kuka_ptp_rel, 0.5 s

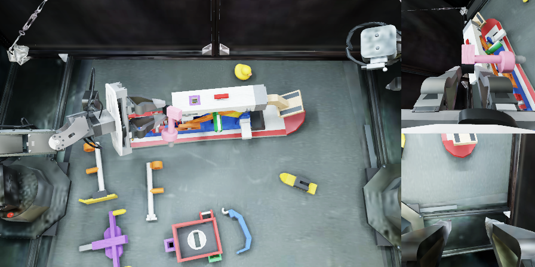R joints -58 -28 17 0 89 -56, 207 -332 286, 19 9 -98, 98 -2 19, 39. L joints 17 -23 54 -59 -16 -64, 159 109 212, 47 -79 -38, -57 5 -82, 19. Camera -127 -7 849, 35 5 -94, 3 -100 -4

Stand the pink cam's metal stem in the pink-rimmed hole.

R: GRIP(38.8)
L: PTP_REL {A1 -17.76, A2 -0.47, A3 9.67, A4 -12.58, A5 -31.12, A6 3.30}
L: GRIP(0.0)
